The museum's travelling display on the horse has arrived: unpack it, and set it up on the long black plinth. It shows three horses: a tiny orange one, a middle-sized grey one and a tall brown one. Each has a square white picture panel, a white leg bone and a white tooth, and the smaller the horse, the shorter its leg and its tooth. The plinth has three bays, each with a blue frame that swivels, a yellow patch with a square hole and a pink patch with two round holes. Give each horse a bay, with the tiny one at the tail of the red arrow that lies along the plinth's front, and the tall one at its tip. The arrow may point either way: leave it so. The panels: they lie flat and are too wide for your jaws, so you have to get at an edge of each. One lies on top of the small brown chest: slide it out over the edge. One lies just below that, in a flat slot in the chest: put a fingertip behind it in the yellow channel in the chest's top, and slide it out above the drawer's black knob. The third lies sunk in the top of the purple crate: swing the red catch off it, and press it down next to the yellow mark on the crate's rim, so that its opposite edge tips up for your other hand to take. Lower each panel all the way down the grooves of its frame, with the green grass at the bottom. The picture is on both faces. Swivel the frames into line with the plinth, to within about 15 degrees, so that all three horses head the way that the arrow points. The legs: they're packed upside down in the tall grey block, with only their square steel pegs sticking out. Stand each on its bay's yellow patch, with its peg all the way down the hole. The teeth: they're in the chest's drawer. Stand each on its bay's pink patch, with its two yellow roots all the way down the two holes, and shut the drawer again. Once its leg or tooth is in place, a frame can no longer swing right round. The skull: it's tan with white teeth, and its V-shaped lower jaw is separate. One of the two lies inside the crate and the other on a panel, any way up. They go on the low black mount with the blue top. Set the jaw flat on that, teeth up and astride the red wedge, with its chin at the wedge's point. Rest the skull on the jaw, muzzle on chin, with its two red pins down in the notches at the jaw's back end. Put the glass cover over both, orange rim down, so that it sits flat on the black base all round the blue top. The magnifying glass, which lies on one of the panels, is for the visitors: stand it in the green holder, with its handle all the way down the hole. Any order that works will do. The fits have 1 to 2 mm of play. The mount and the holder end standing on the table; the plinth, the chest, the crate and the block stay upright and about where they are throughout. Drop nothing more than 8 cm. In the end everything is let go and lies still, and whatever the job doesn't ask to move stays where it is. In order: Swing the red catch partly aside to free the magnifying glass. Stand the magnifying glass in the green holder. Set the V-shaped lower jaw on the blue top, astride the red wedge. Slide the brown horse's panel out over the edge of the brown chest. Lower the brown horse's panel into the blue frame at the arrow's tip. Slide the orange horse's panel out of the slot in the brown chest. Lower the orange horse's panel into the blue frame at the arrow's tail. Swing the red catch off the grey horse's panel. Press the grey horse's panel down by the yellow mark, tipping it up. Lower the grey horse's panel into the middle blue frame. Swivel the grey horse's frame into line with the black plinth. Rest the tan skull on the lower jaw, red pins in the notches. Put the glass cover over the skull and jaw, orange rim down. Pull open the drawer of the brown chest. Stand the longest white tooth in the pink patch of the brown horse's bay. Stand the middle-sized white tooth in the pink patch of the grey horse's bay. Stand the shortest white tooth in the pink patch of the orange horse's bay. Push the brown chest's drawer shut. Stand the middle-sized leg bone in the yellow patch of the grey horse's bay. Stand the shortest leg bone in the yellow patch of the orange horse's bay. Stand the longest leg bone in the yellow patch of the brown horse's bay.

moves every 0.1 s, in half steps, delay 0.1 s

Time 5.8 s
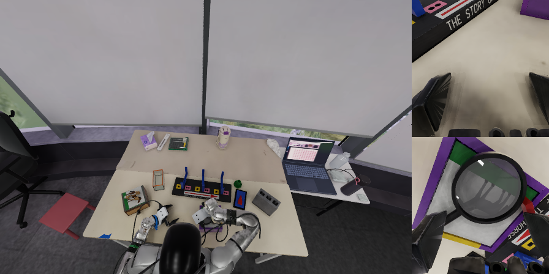C547 R511734320498600506450494587080e552685299 L464751331574543551553508416081e422723262

R505502497e505500494
hold
hold
hold
